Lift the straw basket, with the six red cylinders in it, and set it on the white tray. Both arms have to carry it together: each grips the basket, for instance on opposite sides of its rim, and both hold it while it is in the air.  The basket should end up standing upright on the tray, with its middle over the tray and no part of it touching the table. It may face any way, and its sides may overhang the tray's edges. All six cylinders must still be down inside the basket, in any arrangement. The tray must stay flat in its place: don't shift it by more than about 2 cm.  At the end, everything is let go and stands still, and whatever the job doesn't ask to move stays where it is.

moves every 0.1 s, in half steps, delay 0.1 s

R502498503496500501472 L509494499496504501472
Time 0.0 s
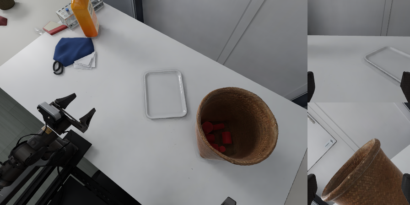C568 R559627228553490584564570468100 L439645309557517580581500442100

R506498508491502501472 L516486498490506503472
R512494516484502502484 L536472499481512504485
R515490521477502502500 L550458498473516504500
R521486527471504501500 L574446504467520506500
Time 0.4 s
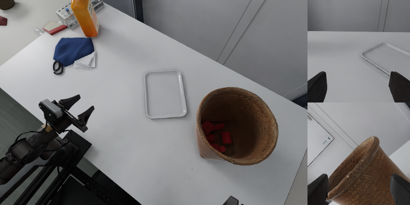C568 R560627230553496585562570465072 L442643309560524576579498439073

R525486529467504502500 L591440507461522508500
R530486532466504500500 L609440508461520508500
R532488534463502500500 L620442510461518508500
R534488534463502500500 L627450510466512507500
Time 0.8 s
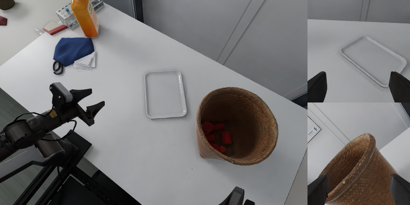C568 R564625235554511583559566453072 L457634310567542561571488431073

R537488535463500500500 L627454510470508509500
R540488535464498498500 L629462506474506509500
R543488536464496498500 L631468505477504509500
R547490538463494500500 L634474498479504505500
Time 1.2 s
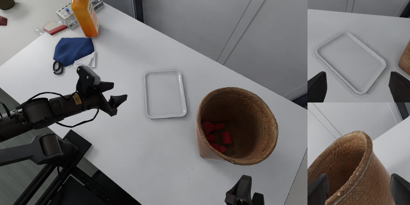C568 R569623241554527580558556441072 L478626311568555549568480430073

R549492538465492503500 L634478495482502506500
R552494542466490504500 L635482490483500504500
R552496542469488505500 L636486487485498503500
R553500543469484505500 L635492482487496502500
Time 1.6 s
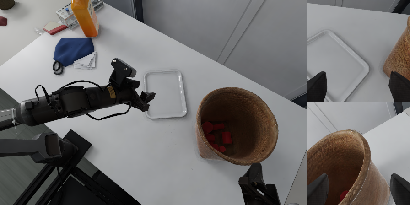C568 R577621248550543575560546434072 L500624310566562542568475431073

R553502543470482506500 L635496480487494502500
R550506546473480507500 L635500475488494501500
R549512544474478509500 L633504474490492500500
R541510540480478507500 L621510473492492499500
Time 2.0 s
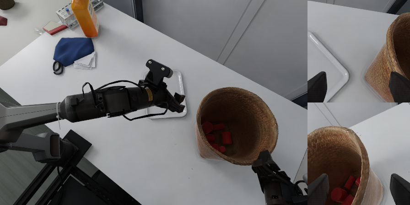C568 R585623256540558571564538433072 L523624307564566539570471435073

R536512536483478507500 L607512475494490499500
R525512529489482505500 L581512479496492498500
R518510522491484504500 L562508483498494497500
R511504512496490501500 L535502490
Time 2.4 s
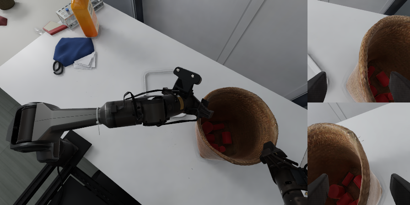C568 R591625262530565570569535437072 L540627303563567539573468439073

R505500504 L517498496
R504498499 L506496498
R504498499 L504494499
R504498499 L504494499
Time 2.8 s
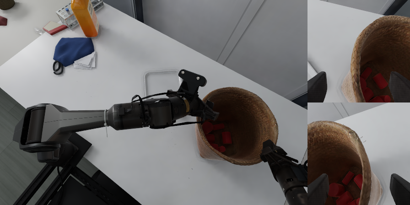C568 R591626263527566570571535439072 L543628302563567540573467440073

R504498499 L504494499
R504498499 L503498498
hold
hold
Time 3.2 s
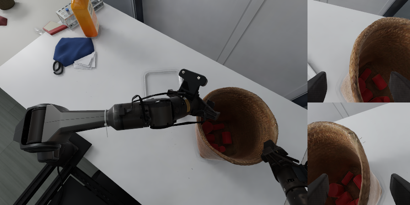C568 R591626263527566570571535439072 L543627302563567540573467440073

hold
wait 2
R508516514 L513518508
R514530527 L526534516
R522546541 L539552524
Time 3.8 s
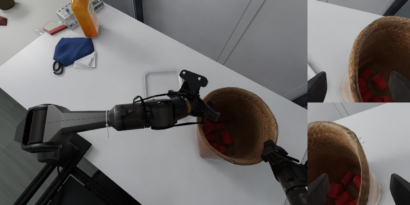C568 R592627263527567569571535439072 L544629302562567540573468440073

R524552551 L548560530
R520550549 L546552534
R517546544 L542540534
R513532532502502499460 L533522528500500497460
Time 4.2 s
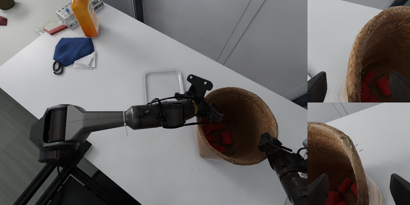C568 R596635270527567569571535439072 L551640305561568539574469440073

R509522523500502497460 L525512521500500497460
R504512517500502497466 L516506516500500497466
R503504510500500497486 L508512511499500498486
R503500508500500497483 L504514509499500498483
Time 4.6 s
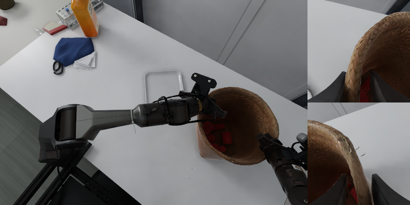C568 R597639274527567569571535439027 L554640308562567540573468440027

R502500506500500497486 L503512508500500500486
R499502506502500499493 L503512505498500501493
R500502503 L503512500
R500502503 L503512500
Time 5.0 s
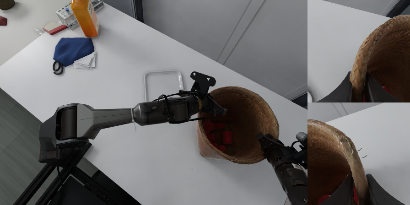C568 R597639274527567569572534439015 L554641309562567541574467441015

R498502504 L503512500
R500500503500502500485 L502508499501502502486
R501498502 L502506499501502502486
R500486500 L502494499501502502487
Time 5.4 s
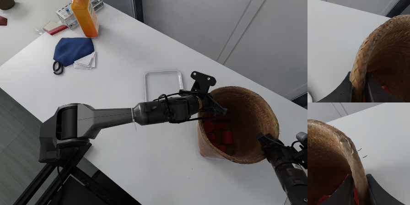C568 R597639274527567570572534439015 L554641310562567541574467441015

R500474500 L502482499
R500454500 L500462497
R498434501 L496442498
R497426502 L495434496
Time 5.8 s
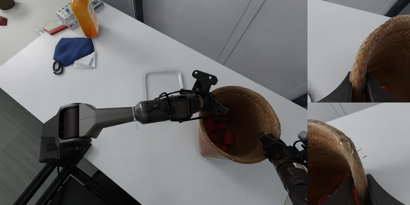C568 R598637274527568568571534438015 L555639310562567540573467441014

R496428501 L495434496
R496440498 L497448495
R497450495 L497458492
R497460495 L497468492
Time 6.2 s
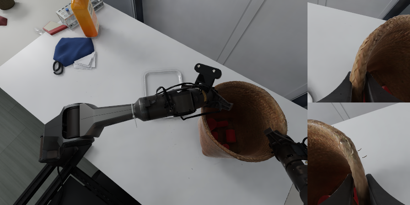C568 R598630275526568568571534438015 L555632311561568540574467442014

R497466495 L497474492
R497470495 L499478491
R497470495 L500478493
R497470495 L498478494
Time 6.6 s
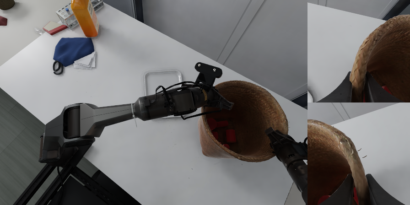C568 R598630275526569568571534438015 L555631310561568540574467442014

R495470496 L497478492
R496474498 L497482492
R496480498 L498486494
R497486500 L498492497
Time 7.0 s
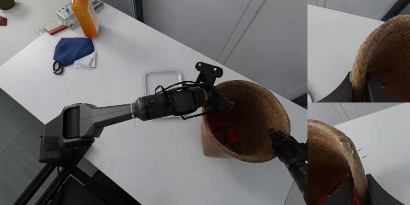C568 R598627274527568568571533438015 L555630310562568540574467441014

R498492501 L498496497
R498496504
hold
hold
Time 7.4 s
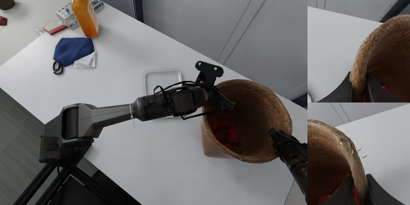C568 R598626274527567568571533438015 L555628310563567540574467441014

hold
L500504500
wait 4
R486498515 L487502512
R471496528 L471500525
R448492552 L448496552
R433488568 L434492569
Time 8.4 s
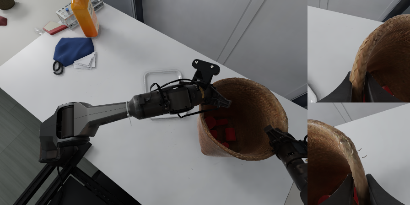C568 R593626278526568568572534439015 L550628313561568541574468441014

R416488585 L418492585
R406490596 L408494595
R401494602 L403496601
R399496604503502500490 L401498602
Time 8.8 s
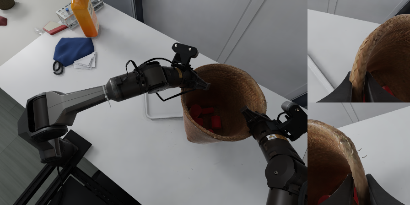C568 R580624291527568568571533439015 L537626326561568540574468441014

R401498602 L401498602
R401498602 L400498601
R401498602 L400498601
R401498602 L400498601499500496490
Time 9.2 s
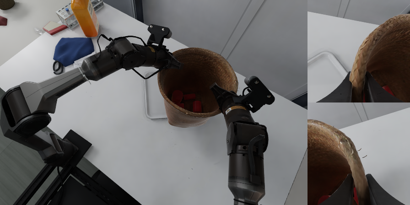C568 R562624308527569568571534438015 L519627343561569540574468441014

R410504594 L410502591
R420510584 L418508581
R440524565 L437520560
R456532549 L455528544
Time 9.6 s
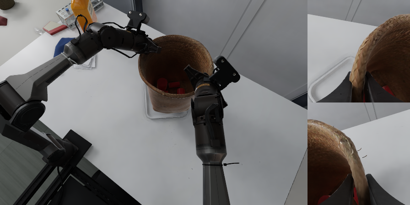C568 R546626323527568568571534438015 L503628358561568540574469440014

R478538531 L477532526
R493538522 L492534516501500494490
R503538515 L500532510501498494490
R506540513 L503530508501498494490
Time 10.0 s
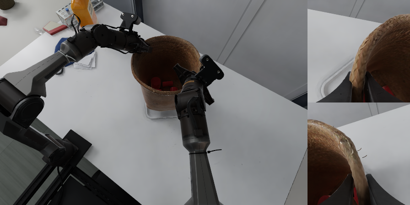C568 R540632327527569567570533437015 L498635362562569539574468440014

R508538511 L505526507
R509534509 L506524505
R509528509 L505518504
R509522509 L505514504
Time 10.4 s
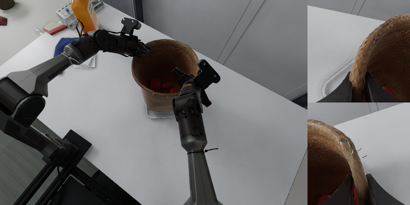C568 R540637327528568567570533437015 L497640363562568539573468440014

R510516507502500496516 L505506504499498496517
R509516506500500497516 L506506501499498496517
R508516504500498497513 L504504499497498495513
R511518502496494491500 L499506506493492493500
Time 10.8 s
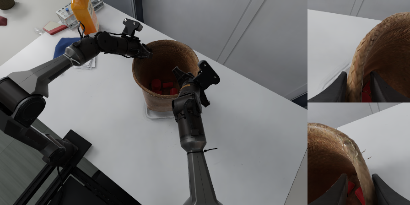C568 R540637328527567569568538437029 L498640362563567540571472436029

R513518501495494489500 L496508505490490493500
R513520501495494489500 L496508505489490491500
R509516496495494489540 L494504502490490493540
R506510491494496492540 L490500500491492494540
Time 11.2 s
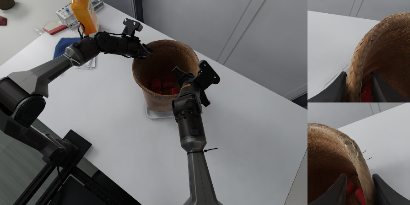C568 R540637328527566570569537438037 L499640363563566540571470436037

R497492472494498495528 L475482489493494497528
R492476454492500496508 L460464479496496498508
R484446433493500497500 L442432467
R482424420493502497500 L430400467
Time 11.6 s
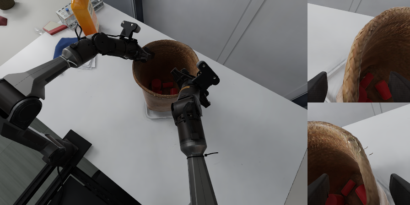C568 R538634325527565571571537439071 L496639359563568537572467439072

R485428424492502496500 L430394474504496499500
R490440434492502496500 L437404481
R497472455490502497500 L460434492
R503494473490502497500 L475454503505496497500
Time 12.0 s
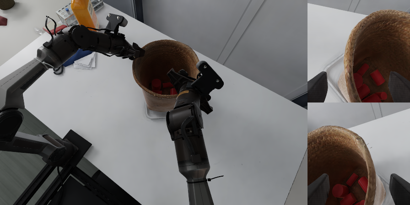C568 R535620316527564572571537440071 L488627353563569537572467439072

R506506484492502499500 L484468509505496497500
R506508488492502499500 L487470512505496497500
R507508490493502497500 L488470511505496497500
R507506490493502497500 L490470510505496497500
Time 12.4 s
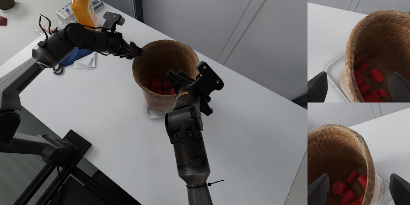C568 R534619315527565571571536440071 L486626353563569536572467439072

R506506491494502499500 L491474509505496497500
R505502494 L495482506
L497492502
hold
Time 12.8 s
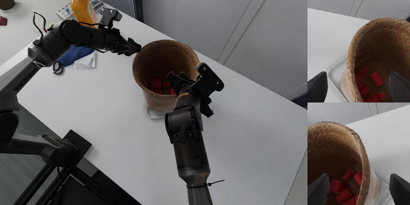C568 R534620313528567569571534439071 L485622354563567539572467439072

hold
hold
hold
hold
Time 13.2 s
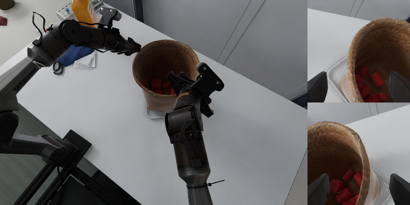C568 R534620313528567569571534439071 L485622354563567539572467440072

hold
hold
hold
hold
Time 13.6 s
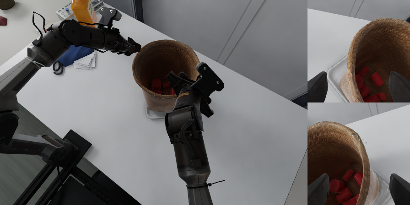C568 R534620313528567569571534439071 L485622354563567539573467440072

hold
hold
hold
hold
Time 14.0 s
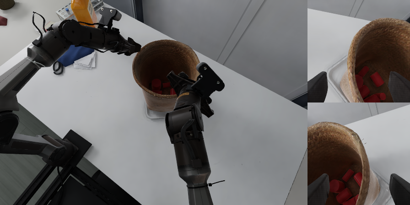C568 R535620313528567569571534438071 L485622354563567539573467440072

done
